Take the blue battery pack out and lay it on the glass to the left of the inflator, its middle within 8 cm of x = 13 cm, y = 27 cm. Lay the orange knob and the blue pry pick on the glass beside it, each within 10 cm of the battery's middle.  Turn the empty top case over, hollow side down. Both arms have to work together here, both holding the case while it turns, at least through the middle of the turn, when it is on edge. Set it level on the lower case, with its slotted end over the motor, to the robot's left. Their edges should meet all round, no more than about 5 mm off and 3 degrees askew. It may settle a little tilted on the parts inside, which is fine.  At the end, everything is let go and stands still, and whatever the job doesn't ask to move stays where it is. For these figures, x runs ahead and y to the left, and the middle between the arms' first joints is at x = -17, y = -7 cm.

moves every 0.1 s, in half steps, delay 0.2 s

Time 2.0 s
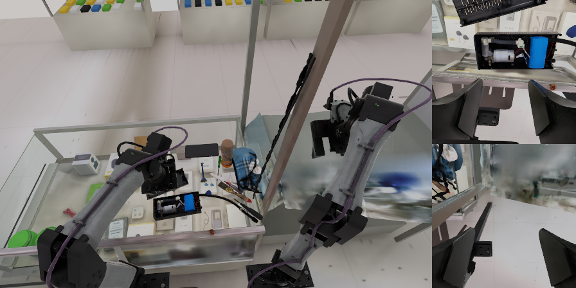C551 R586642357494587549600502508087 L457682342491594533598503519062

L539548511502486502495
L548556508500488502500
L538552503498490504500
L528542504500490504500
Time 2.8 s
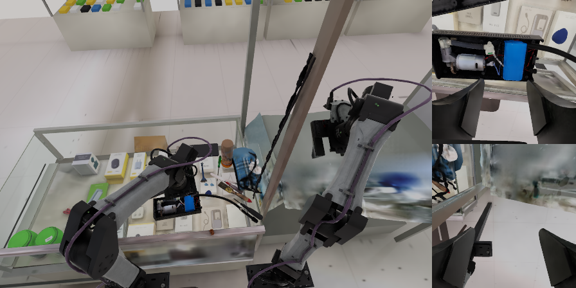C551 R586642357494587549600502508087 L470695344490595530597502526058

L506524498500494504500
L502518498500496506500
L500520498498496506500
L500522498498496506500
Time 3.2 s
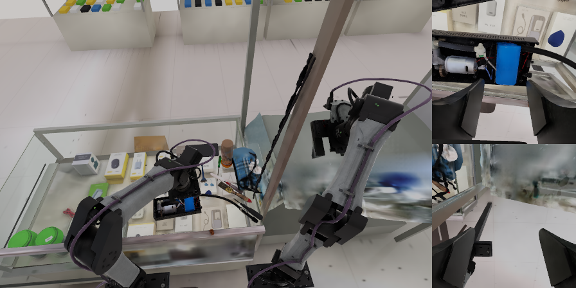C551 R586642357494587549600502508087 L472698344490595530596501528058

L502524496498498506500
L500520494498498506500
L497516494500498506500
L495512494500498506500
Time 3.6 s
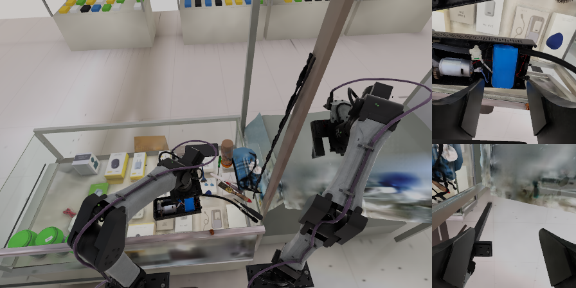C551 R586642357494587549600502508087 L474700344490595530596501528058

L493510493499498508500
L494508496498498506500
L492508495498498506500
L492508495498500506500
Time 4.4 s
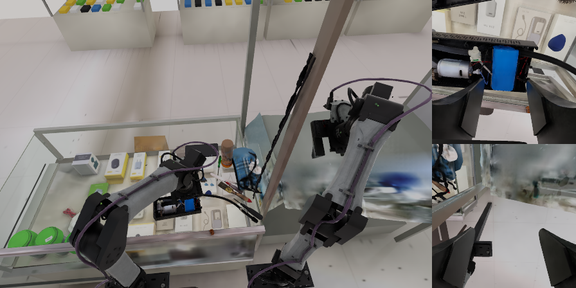C551 R586642357494587549600502508087 L473701344488595530596503529058

L496502496
L496502496
L498500498
L498504500500504500500
L498508502500510500500
L498520502500512500500
L500524506500514500500
L503524512502514496500
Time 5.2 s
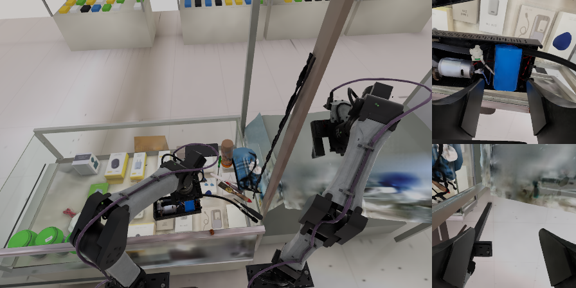C551 R586642357494587549600502508087 L472703343487595529596506527058

L507520515504510494500
L511516515504508494500
L513514515505506492500
L513514515505504492500
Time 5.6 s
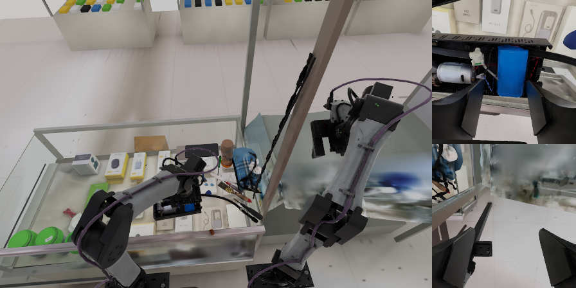C551 R586642357494587549600502508087 L471707342486595528597507523058

L511512513504504494500
L511510513504504494500
L511506513502504494500
L509502513502504494500
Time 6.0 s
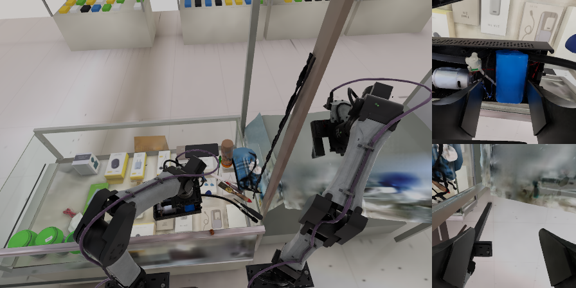C551 R586642357494587549600502508087 L472710343487595529597507522058

L509498511502504494460
L509496511505504492460
L509496511502504494460
L509496511502504494460
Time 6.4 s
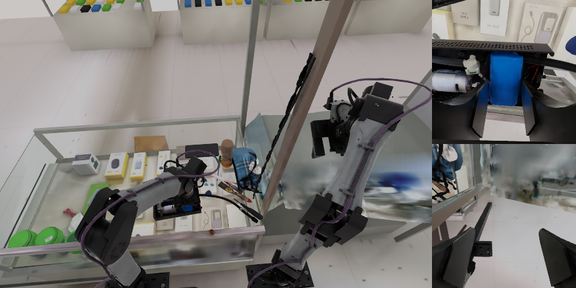C551 R586642357494587549600502508087 L472711343486595529597507522042

L509496509502502494460
L507496509502502494490
L505496506
L502498504
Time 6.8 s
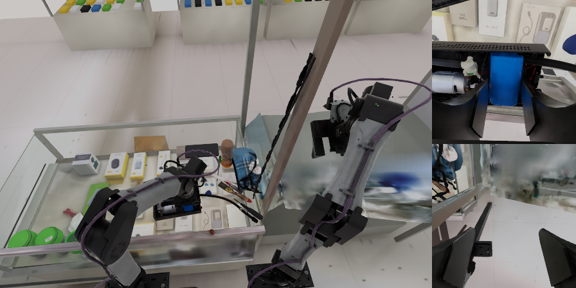C551 R586642357494587549600502508087 L473710343488595530598506520042

L500498504
L498498504
L498498504
L498498504
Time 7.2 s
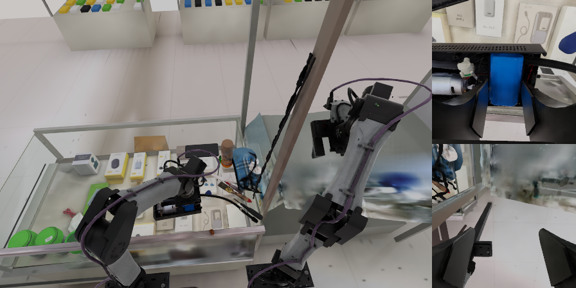C551 R586642357494587549600502508087 L473710344490595529598504520042

L498498502
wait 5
L500494502
L500492500
L500476502
L500460502
L496434502
L496408504
L472398504
L446406500504500500490
L420432491
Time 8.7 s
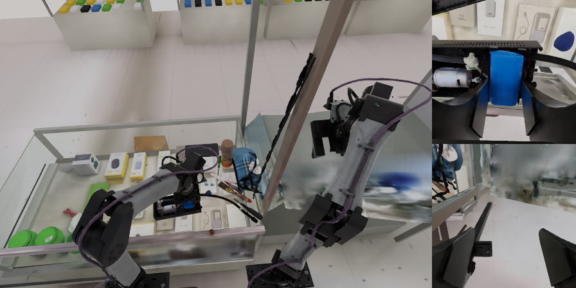C551 R586642357494587549600502508087 L473702346491594532598503521042

L413454485498502504490
L415470483498506504490
L418486477496508502490
L418494477496510502490
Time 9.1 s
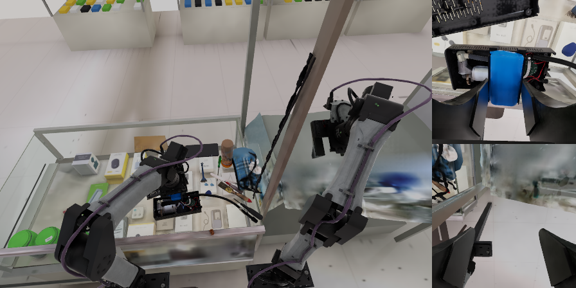C551 R586642357494587549600502508087 L458694348488593535597503525042

L421494483498512500490
L453492490500512498490
L456492498502512496490
L450492502504512496490
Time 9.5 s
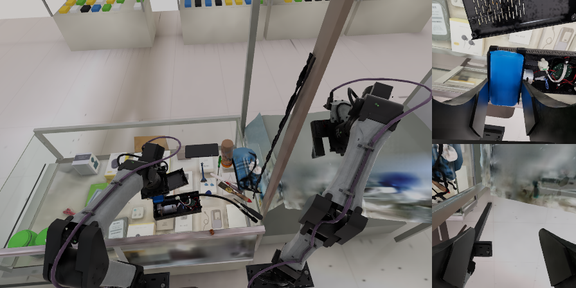C551 R586642357494587549600502508087 L442694345485593533596506526042

L430494502506510497490
L452492502506510497490
L457490507508512497490
L453490508508512495490
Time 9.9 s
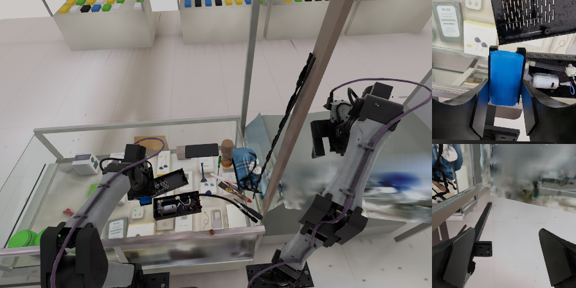C551 R586642357494587549600502508087 L430695344484593533596507527042

L433492509510510495490
L453492508508510497490
L459496511508514497490
L453502512508514497490
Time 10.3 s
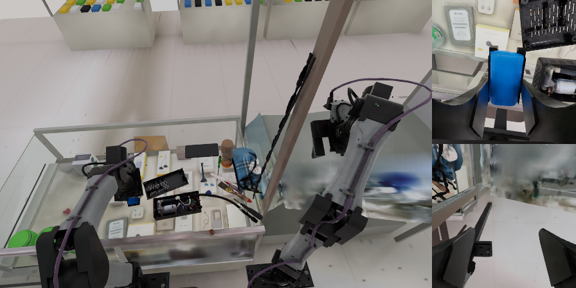C551 R586642357494587549600502508087 L419695344484593534596506528042

L443508511508512495490
L441530511506510497490
L455548514504512494490
L469552515504512494490
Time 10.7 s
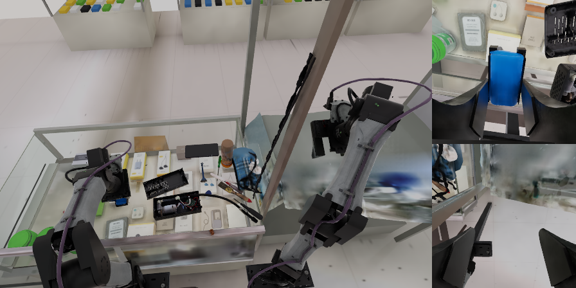C551 R586642357494587549600502508087 L407697344484591537596506526042

L478548518506512495490
L488540521508510495490
L494536524508510495490
L496534520506508495490
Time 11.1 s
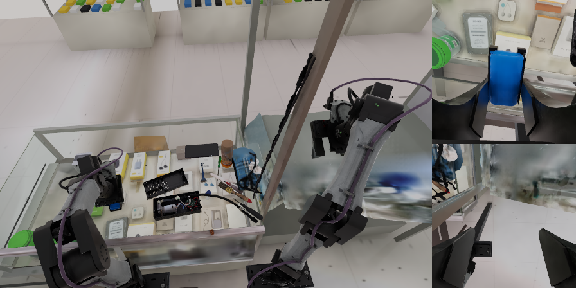C551 R586642357494587549600502508087 L402704343485592537597506525042

L501524518506508497490
L505520518504506496490
L507520517504506494490
L507522515504504494490
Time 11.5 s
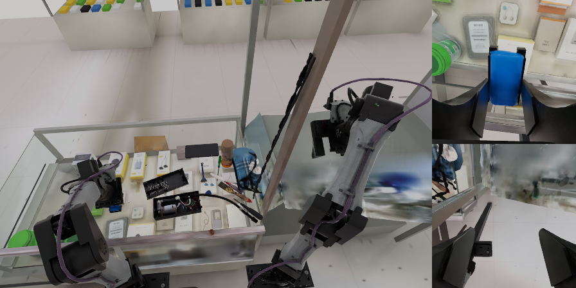C551 R586642357494587549600502508087 L401709344485591538597506523042

L509524511502504494490
L509520511502504494490
L509516513502504494490
L509516511502504494490
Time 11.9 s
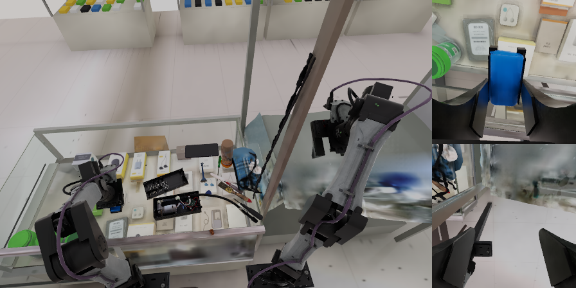C551 R586642357494587549600502508087 L400712344485591539597506523042

L509512509502504494490
L511510509502504494490
L511508509503504492515
L509506509503504492515
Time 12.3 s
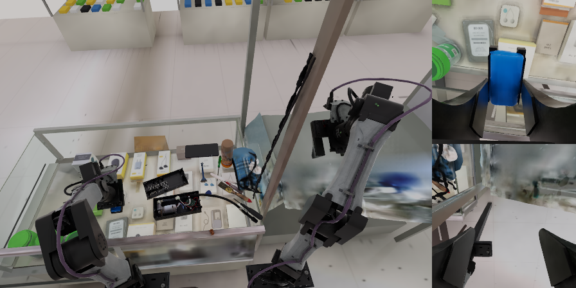C551 R586642357494587549600502508087 L400713345485591539597506523042

L511506509501504492513
L511508507501504492500
L512506505500504494500
L508502505
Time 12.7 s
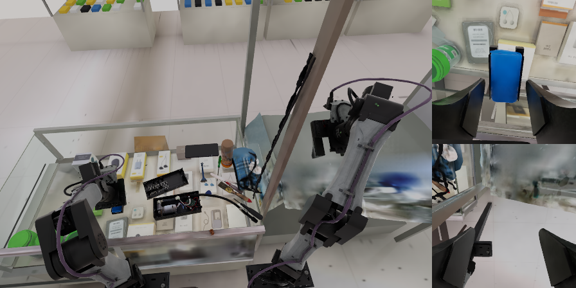C551 R586642357494587549600502508087 L400713345486591540597505522056

L504500504
L502500502
hold
hold
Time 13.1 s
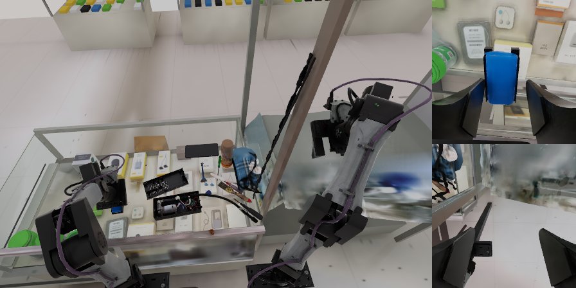C551 R586642357494587549600502508087 L401714346489591540598503521056

hold
L500488502
L502478502
L502448500
L502422500
L510394495
L521378488498498500500
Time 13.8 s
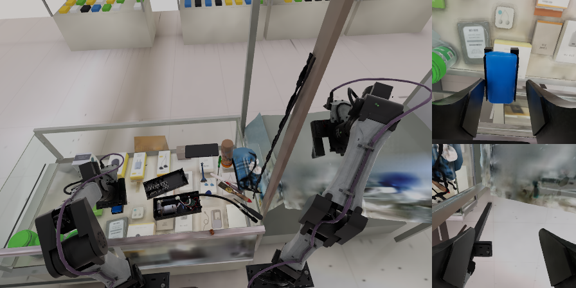C551 R586642357494587549600502508087 L401710347489591540598503521056

L550390472494494500489
L578410460488492497489
L595442446484488495483
L589460441482484497489
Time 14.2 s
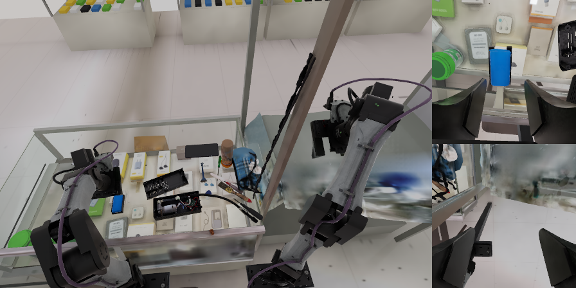C551 R586642357494587549600502508087 L406694348489590543598503519045

L583470445484480499493
L554476454488480501500
L552480456490480503494
L556482454492478503495
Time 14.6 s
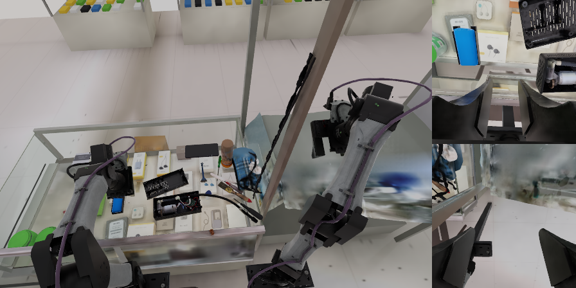C551 R586642357494587549600502508087 L422690344493592537598500519035

L572482452492480503500
L552486456492482503500
L548492454490480503500
L552496452490478505500
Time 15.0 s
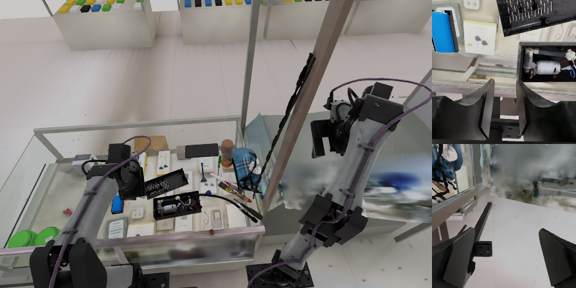C551 R586642357494587549600502508087 L434688340493593535598499522030

L568494449490480505500
L548492456492480505500
L542490457494478505500
L547490460494476505500
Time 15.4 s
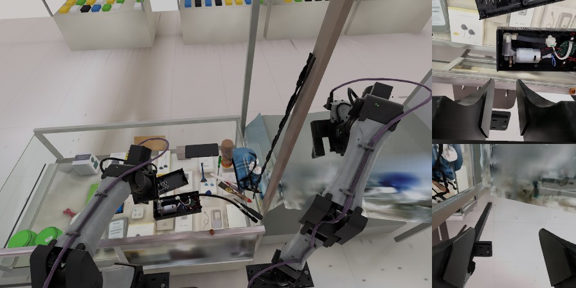C551 R586642357494587549600502508087 L446688336493595530597500524030

L564488459494478505500
L545488470496480506500
L540488473495478508500
L546492472493478509500
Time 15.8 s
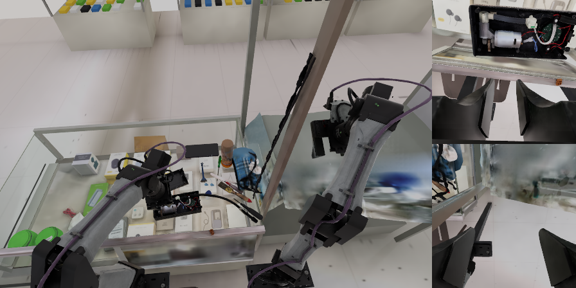C551 R586642357494587549600502508087 L458688331494596527596499527030

L561492467493480509500
L542492471495482508500
L538490473495478508500
L542490471495478510500
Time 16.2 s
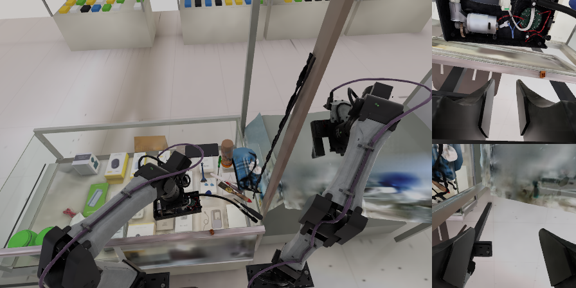C551 R586642357494587549600502508087 L470688328493597524595499530030

L559490469495482510500
L540492473495484510500
L534500475495482510500
L540506473495480510500
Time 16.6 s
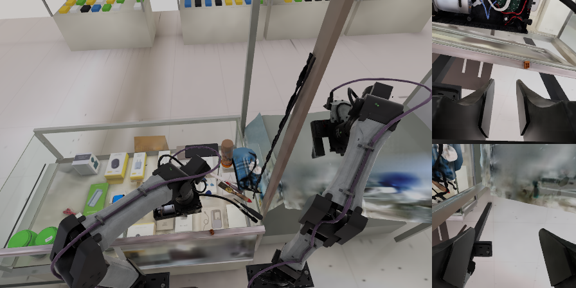C551 R586642357494587549600502508087 L481688325494598520594499534030

L544510472495484510500
L540524473497486510500
L528532480497484510500
L523536486499486508500
